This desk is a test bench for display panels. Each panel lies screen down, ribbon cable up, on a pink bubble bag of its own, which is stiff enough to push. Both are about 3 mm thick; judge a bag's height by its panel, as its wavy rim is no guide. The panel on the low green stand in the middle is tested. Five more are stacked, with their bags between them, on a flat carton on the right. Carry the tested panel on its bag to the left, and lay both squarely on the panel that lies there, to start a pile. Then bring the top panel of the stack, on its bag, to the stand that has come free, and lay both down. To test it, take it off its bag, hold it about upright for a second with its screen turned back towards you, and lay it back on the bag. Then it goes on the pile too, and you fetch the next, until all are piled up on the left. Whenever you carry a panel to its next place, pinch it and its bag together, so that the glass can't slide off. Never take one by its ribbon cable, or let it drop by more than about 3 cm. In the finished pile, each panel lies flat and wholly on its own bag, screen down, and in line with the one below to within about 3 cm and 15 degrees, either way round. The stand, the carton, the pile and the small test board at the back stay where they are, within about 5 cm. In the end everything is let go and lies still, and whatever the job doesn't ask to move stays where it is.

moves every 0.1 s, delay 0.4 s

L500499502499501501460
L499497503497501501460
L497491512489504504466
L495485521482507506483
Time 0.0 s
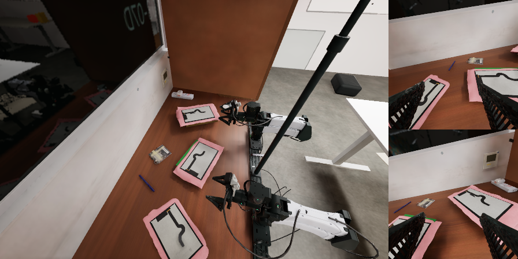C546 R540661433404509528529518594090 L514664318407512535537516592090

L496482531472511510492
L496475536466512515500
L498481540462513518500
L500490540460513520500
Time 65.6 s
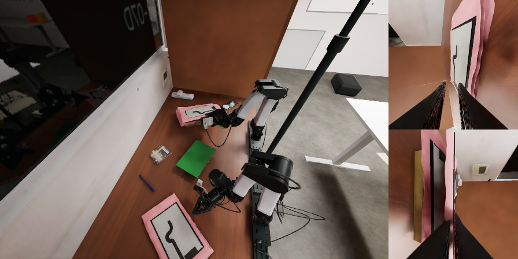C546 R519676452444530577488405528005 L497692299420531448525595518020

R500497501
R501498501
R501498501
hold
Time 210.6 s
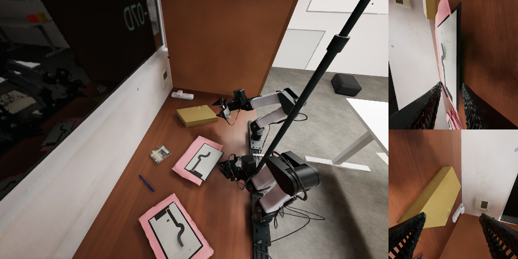C546 R535674459412543520460410517089 L531694361430542557534591475033

hold
hold
hold
hold
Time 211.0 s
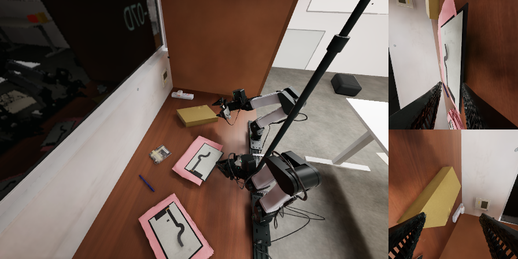C546 R535674459412543520460410517089 L531693362429541557533591475033

L500503501
L500506501
L500517500
L501526498
L499527497496500498500
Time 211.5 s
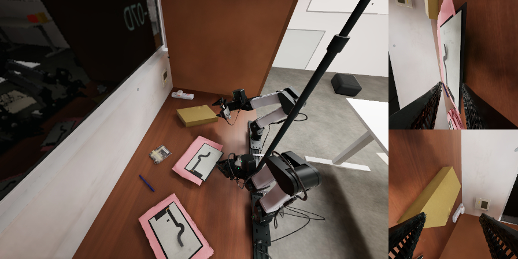C546 R535674459412543520460410517089 L531693362429541557533591475033

L498521496495501498500
L494510501
L490506506
L491505505
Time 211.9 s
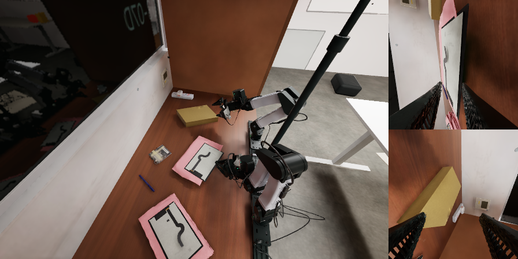C546 R535674459412543520460410517089 L530696364428539558532592478033

L494505503
L498505500
L499506499
L500506498
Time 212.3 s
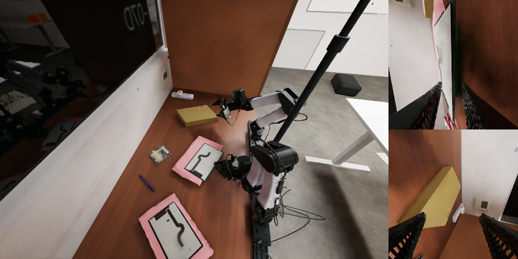C546 R535674459412543520460410517089 L528699365428540557533592476033

L499506497
L499505497499500499466
L499505497499500499466
L500502498499500499490
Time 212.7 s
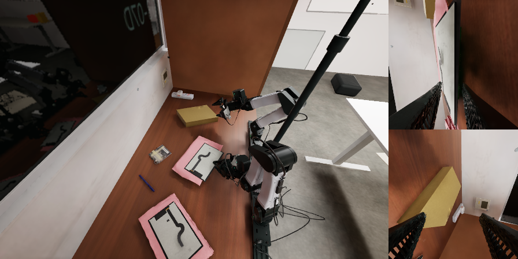C546 R535674459412543520460410517089 L527698366429540558532592476033

L500500497499500499494
L500490498499500499494
L499481499499500499494
L496471501
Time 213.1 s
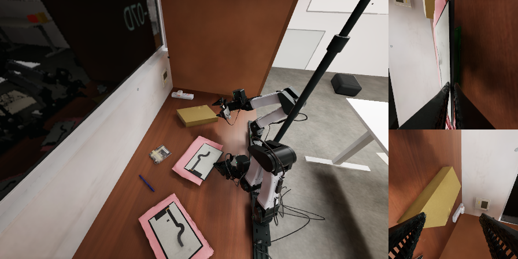C546 R535674459412543520460410517089 L527698366429540558533592477007

L493464504
L492458506503500501494
L492456507503500501494
L493452508500500496495
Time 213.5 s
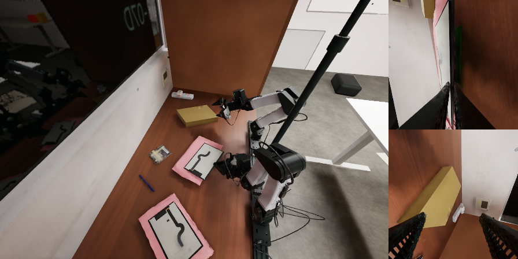C546 R535674459412543520460410517089 L527696365430544556534590473007

L494449508497500491496
L493449510496500486496
L492452512496499483496
L490458515495499481497
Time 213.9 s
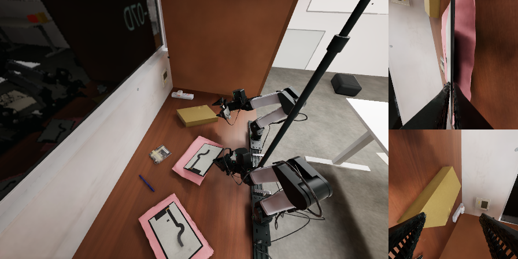C546 R535674459412543520460410517089 L525686365431548554537588470004

L490464517495500480497
L488469519494500479497
L488472519494500479497
L486474521494499480497
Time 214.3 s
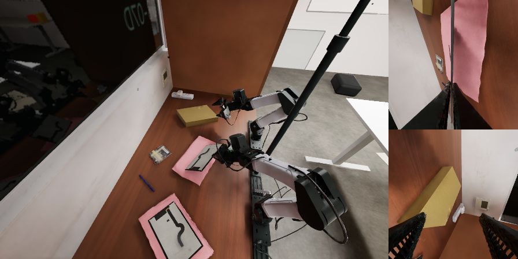C546 R535674459412543520460410517089 L523674365440567544552574457003

L485476522493499480497
L484480522493499480497
L483483522493499479497
L484486521493500480497
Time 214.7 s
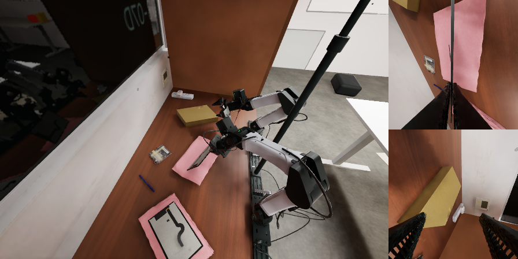C546 R535674459412543520460410517089 L519666368459586531568551448003

L484489521493500481497
L488493517496501487497
L492496514499501492497
L498496508501501495497
